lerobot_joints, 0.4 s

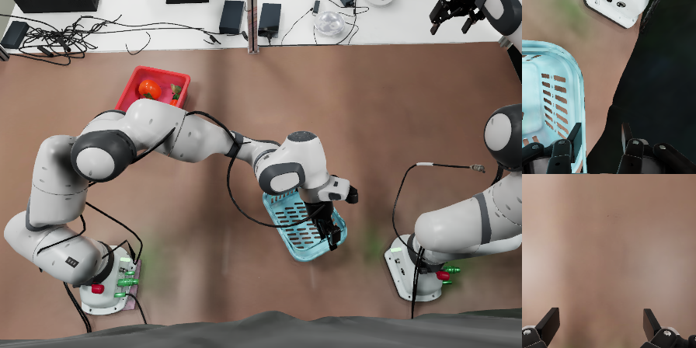R joints -2 4 -1 -86 -2 89 -7, 569 -569 465, -4 -2 -100, 3 -100 2, 88. L joints -32 45 -59 -98 -2 135 -12, 13 -195 224, -58 -27 -77, -69 -33 64, 45. Camera -185 16 1182, 40 -2 -92, -4 -100 1
{"right_j1.pos": -2.2, "right_j2.pos": 4.3, "right_j3.pos": -1.4, "right_j4.pos": -86.0, "right_j5.pos": -1.8, "right_j6.pos": 88.8, "right_j7.pos": -6.7, "right_grip.pos": 100, "left_j1.pos": -32.0, "left_j2.pos": 44.7, "left_j3.pos": -59.1, "left_j4.pos": -97.7, "left_j5.pos": -1.7, "left_j6.pos": 134.6, "left_j7.pos": -12.5, "left_grip.pos": 51}

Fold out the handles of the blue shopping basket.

{"right_j1.pos": -2.2, "right_j2.pos": 4.3, "right_j3.pos": -1.4, "right_j4.pos": -86.0, "right_j5.pos": -1.8, "right_j6.pos": 88.8, "right_j7.pos": -6.7, "right_grip.pos": 100, "left_j1.pos": -51.0, "left_j2.pos": 38.2, "left_j3.pos": -43.5, "left_j4.pos": -89.1, "left_j5.pos": 15.6, "left_j6.pos": 122.5, "left_j7.pos": -29.8, "left_grip.pos": 52}
